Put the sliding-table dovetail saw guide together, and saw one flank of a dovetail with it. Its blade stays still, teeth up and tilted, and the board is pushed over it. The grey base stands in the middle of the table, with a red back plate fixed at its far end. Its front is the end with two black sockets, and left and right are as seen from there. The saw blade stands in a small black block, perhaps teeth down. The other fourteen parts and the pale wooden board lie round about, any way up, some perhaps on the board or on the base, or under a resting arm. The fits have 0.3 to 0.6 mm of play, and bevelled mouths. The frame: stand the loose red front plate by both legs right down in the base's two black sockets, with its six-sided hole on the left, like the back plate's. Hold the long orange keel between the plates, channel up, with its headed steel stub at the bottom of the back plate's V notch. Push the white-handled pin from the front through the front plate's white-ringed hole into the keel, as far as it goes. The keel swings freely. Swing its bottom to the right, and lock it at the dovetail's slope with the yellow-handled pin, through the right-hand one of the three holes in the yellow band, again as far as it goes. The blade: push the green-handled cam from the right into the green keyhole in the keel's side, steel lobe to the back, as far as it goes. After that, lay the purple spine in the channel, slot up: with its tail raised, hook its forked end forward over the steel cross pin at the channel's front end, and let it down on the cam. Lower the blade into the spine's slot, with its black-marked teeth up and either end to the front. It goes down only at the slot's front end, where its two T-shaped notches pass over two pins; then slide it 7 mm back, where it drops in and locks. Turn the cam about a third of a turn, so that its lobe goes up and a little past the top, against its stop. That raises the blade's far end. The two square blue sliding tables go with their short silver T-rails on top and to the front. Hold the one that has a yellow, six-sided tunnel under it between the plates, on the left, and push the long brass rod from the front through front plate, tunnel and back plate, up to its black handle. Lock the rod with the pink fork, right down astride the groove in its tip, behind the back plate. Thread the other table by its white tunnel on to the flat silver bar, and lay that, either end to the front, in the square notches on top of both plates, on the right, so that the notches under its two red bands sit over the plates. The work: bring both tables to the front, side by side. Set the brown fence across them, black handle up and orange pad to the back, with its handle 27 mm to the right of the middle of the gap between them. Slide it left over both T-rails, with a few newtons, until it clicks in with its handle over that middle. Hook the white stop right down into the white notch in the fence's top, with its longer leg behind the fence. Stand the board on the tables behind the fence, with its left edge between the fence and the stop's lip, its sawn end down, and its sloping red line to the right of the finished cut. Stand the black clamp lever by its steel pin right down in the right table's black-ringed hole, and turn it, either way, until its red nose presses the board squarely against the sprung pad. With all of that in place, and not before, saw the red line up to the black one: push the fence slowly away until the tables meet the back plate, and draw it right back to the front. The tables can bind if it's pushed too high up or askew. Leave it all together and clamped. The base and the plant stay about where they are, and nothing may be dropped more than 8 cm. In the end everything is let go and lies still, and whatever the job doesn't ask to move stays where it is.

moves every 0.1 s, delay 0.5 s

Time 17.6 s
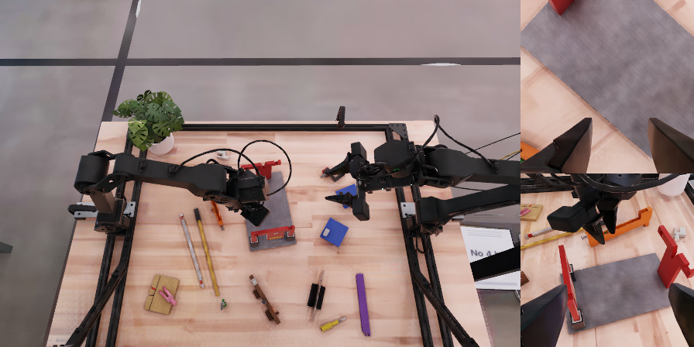C564 R542689333416554508509500600061 L490729339523595523582494443033

L471509513503475501500
L482505508502484500500
L493501504501493500500
L498500502
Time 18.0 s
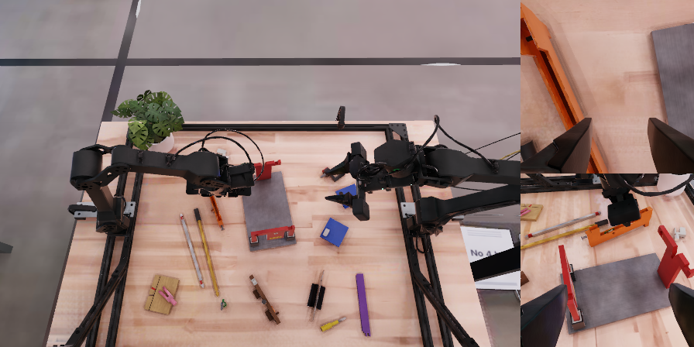C564 R542689333416554508509500600061 L471735352500596529600499504033

hold
hold
hold
hold
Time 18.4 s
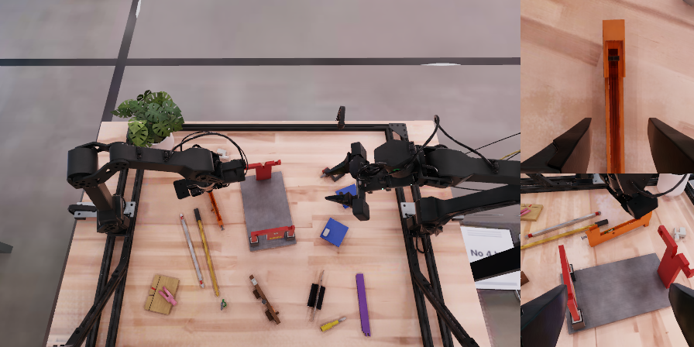C564 R542689333416554508509500600061 L460739356488594531594500535033

hold
L499507502
L498514504
L497520506
L497523507
L498521507
L499517506
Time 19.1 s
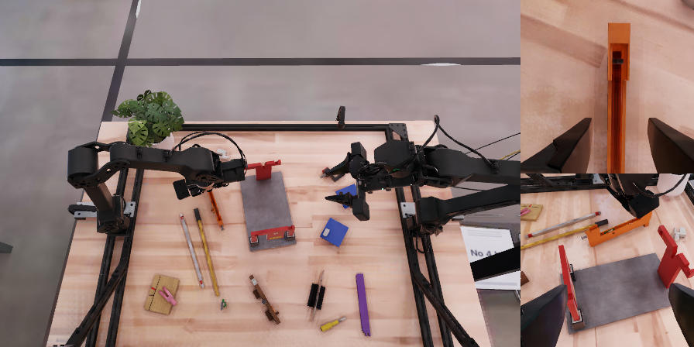C564 R542689333416554508509500600061 L460739357488594531593500536033

L499511504
L499508503
L499504501
hold
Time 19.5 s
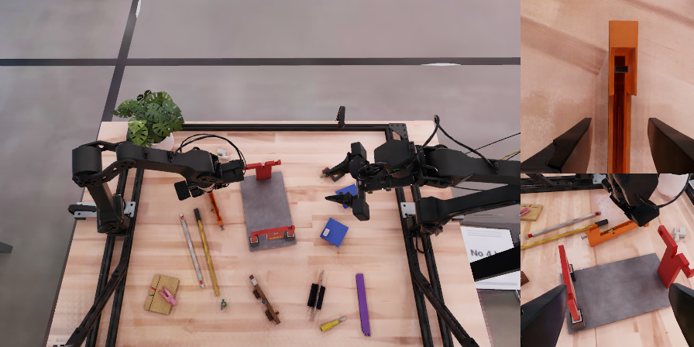C564 R542689333416554508509500600061 L459747359488594531593500537033

hold
hold
hold
L500500500500500500467
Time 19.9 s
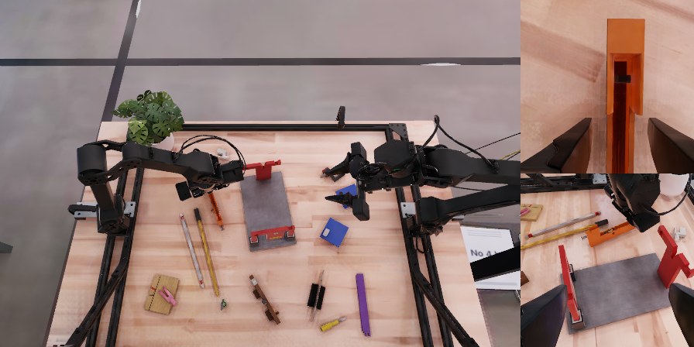C564 R542689333416554508509500600061 L459751360488594531593500537033

L500500500500501500467
L500500500500500500480
L499500500500500500487
L500500500500500500487
L500500500500500500487
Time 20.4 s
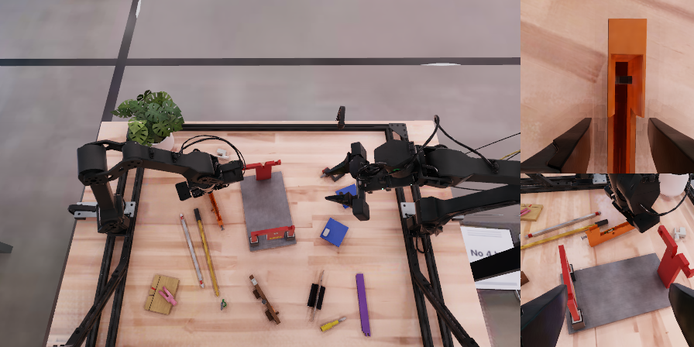C564 R542689333416554508509500600061 L458751360488594531593500536027

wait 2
L500496500
L500492500
L500483500
L500475500
L507472497497512502490
L512474493494525504490
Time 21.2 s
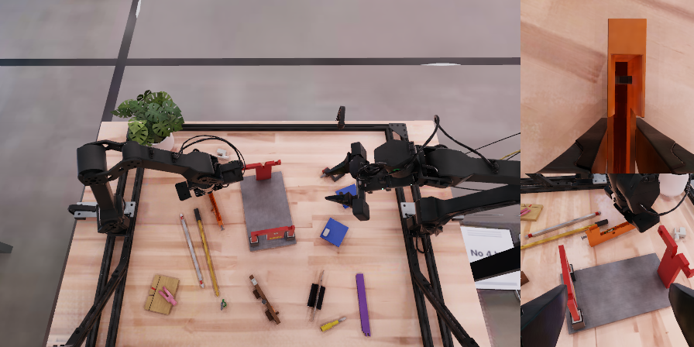C564 R542689333416554508509500600061 L458751360488594531593500536015

L518475489492538505490
L520476487491544505490
L520476486492547505490
L519476486493547504490
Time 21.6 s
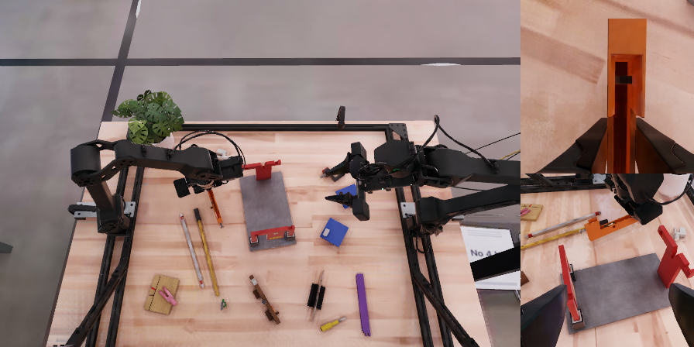C564 R542689333416554508509500600061 L459744360488594531594500534015

L519477486494547503490
L519477485494547502490
L520478484496548500490
L520480484497548499490
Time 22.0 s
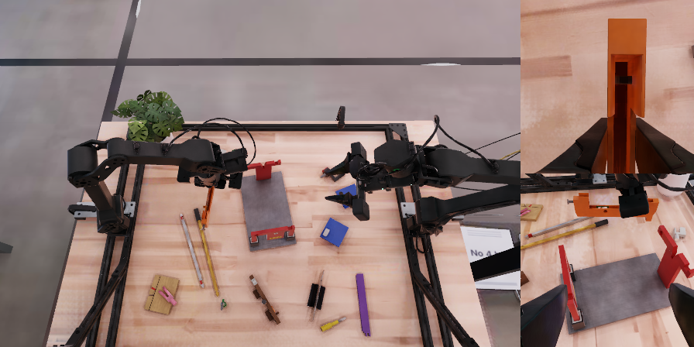C564 R542689333416554508509500600061 L466734356496597523598508482015

L522484485498548499490
L524486486498547498490
L528489485499547496490
L529491485500547495490
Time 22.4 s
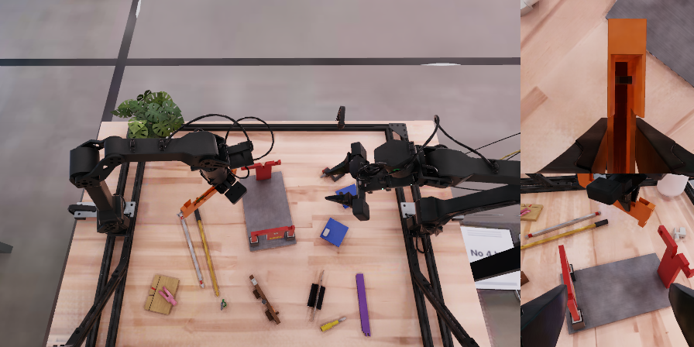C564 R542689333416554508509500600061 L474725350504599513566507425015

L531494486502548493490
L532497486502547493490
L533499485503547492490
L532500485503547491490
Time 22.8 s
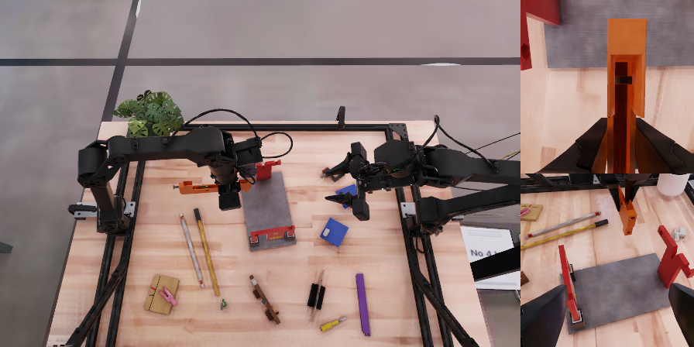C564 R542689333416554508509500600061 L483719344512599503506503400015

L532501485504546489490
L533501485504546488490
L525505488504536490490
L518509490503526492490
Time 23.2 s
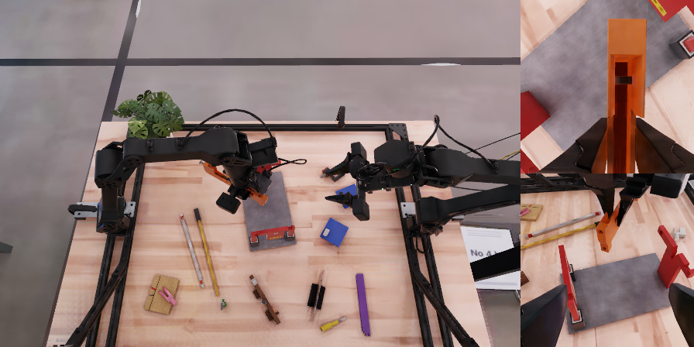C564 R542689333416554508509500600061 L496717339519598493443505418015

L509513495502512496490
L503515499501504498490
L500511500
L501506500
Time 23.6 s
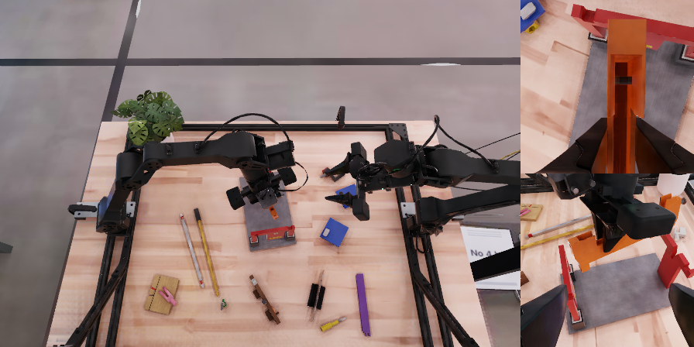C564 R542689333416554508509500600061 L508719333525595482407518468015

hold
hold
hold
hold
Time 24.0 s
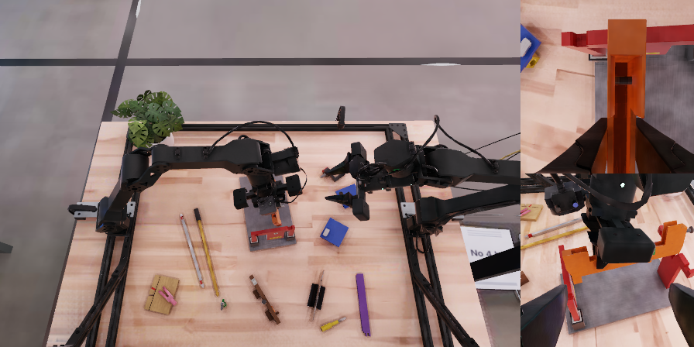C564 R542689333416554508509500600061 L511724331527594480404524484015

L500503500
L500507500498500500490
L500509500
L500509500
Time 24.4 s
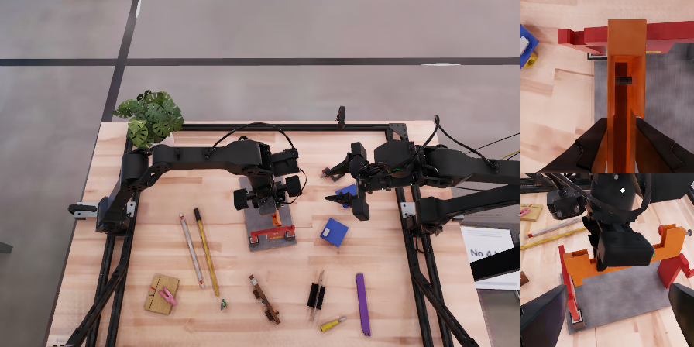C564 R542689333416554508509500600061 L511725331527594480404524484015

L500510500
L501510500
L500506500
L500506500
L500508500
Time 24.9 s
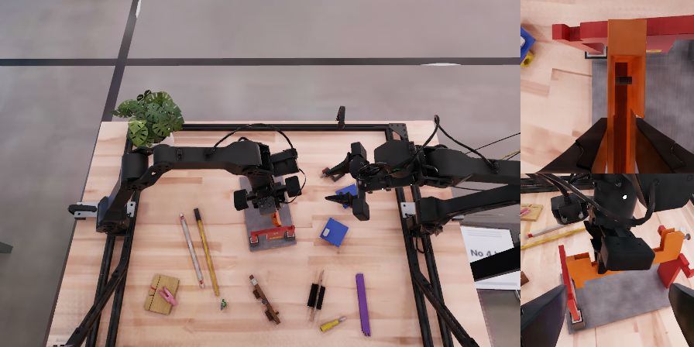C564 R542689333416554508509500600061 L511727331527594478404524483015

L500510500
L500510500
L500506500
L500506500
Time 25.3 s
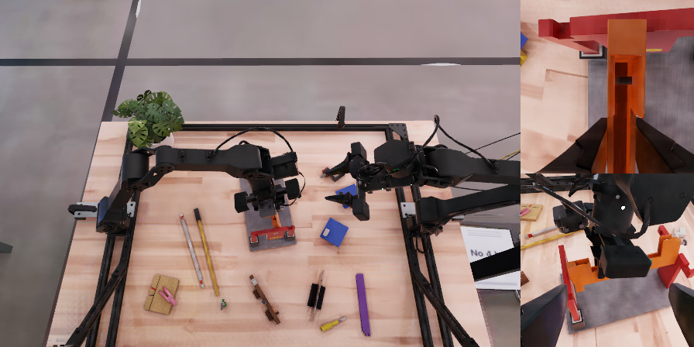C564 R542689333416554508509500600061 L511731331527594478404524484015

L500507500
L500505500
L501506500
L501508500
